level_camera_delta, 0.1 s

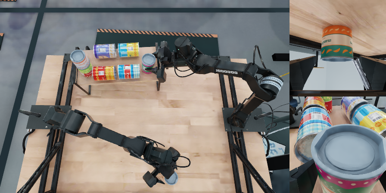R 26 705 410, -92 38 13, 14 -1 99, 63. L 121 839 -86, 55 62 -57, 71 1 70, 79. Camera 899, 1 95 33, 100 -1 0

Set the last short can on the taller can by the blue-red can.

R500500500500500500477 L508522492500500500501
